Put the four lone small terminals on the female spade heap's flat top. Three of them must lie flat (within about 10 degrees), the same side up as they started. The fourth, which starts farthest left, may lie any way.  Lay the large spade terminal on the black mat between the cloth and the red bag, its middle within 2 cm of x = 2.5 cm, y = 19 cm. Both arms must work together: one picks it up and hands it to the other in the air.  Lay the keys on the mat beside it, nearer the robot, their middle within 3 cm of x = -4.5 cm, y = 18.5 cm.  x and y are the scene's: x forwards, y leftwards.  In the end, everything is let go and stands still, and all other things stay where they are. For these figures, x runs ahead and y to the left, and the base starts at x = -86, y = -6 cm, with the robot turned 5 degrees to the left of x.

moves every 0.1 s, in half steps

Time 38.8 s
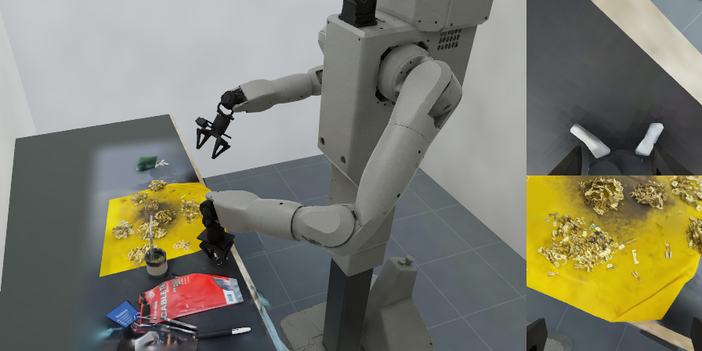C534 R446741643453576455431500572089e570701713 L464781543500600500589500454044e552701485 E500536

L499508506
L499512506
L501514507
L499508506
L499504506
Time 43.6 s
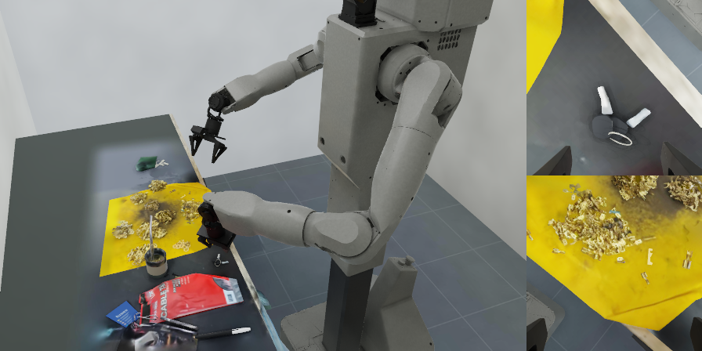C534 R444747641472582451413499549089e550685725 L467768542502596527593508464057e560700477 E500536

R486512498509476495500e430450518 L487458463533482505500
R481510498509476495500e430450513 L484456464533482505500
R478508499508476497500 L480452462532482506500
R476508495507476499500 L481454460531480506500
R477512498515482496490 L484456459531480504500
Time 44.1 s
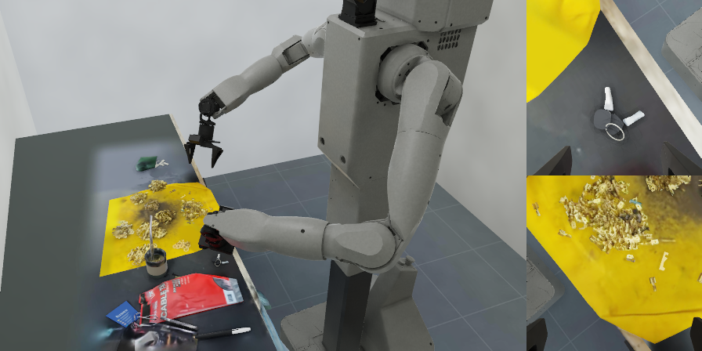C534 R442754639486587453404501530087e535677726 L468761537498583556597515482057e571702472 E500536

R474512499521488497490 L484456459531482504500
R467508495523492498484 L483456461531482506500
R466510493523492498490 L484456459531480506500
R468516494526492497484e442506468 L484456459533480505500
R467520491529492496489e440512463 L485458457531480504500e532512502
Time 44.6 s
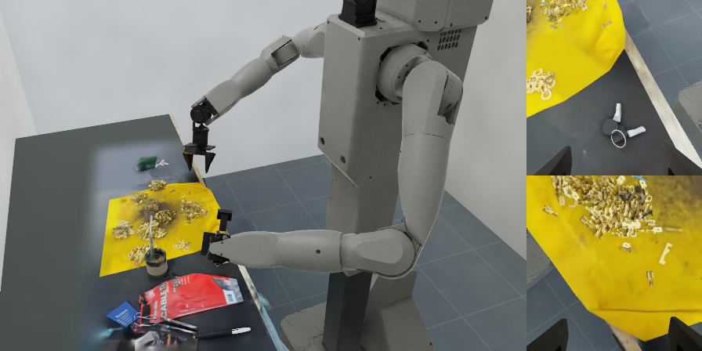C534 R439760638492594467403500523059e523677722 L468753532489561579599516502057e580705470 E500536

R462522491529490496484e437518455 L484460459531480504496
R459524489531490495490e435524450 L486458465531480504500
R458528487534490494484e432528442 L487460463531482504500
R461532484537490493489e430530436 L488460459531482504500
R461532484538490494484e429530434 L486458458530480503500
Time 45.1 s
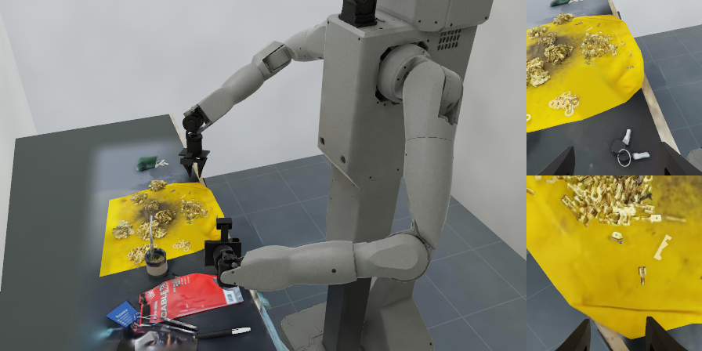C534 R436766638497599484401500517031e515680715 L468746526476533591597510521053e588709473 E500536

R459530483540488495489e429528431 L486456458530480503500
R459530483531490495493e440528434 L487458461530482503500
R462530482523494498500e454528443 L488464465523484502500
R466526482513496500500e467526453 L487470472516486503500
R479518484e484520468 L486470474514488504500
